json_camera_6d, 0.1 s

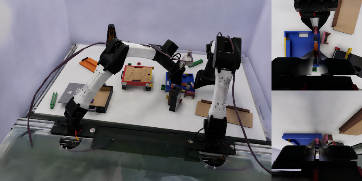R 329 -22 1331, -14 76 64, -10 63 -77, 13. L 241 -44 1324, 75 56 35, -11 63 -77, 14. Camera 863, 0 -77 -63
{"right": {"position": [0.329, -0.022, 1.331], "rotation": [0.985, 0.172, 0.009, -0.103, 0.628, -0.772], "gripper": 0.013}, "left": {"position": [0.241, -0.044, 1.324], "rotation": [0.649, -0.545, -0.531, -0.107, 0.626, -0.772], "gripper": 0.014}}

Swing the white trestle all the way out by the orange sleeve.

{"right": {"position": [0.332, -0.021, 1.330], "rotation": [0.985, 0.173, 0.005, -0.106, 0.627, -0.771], "gripper": 0.039}, "left": {"position": [0.241, -0.044, 1.324], "rotation": [0.649, -0.545, -0.531, -0.107, 0.626, -0.772], "gripper": 0.029}}
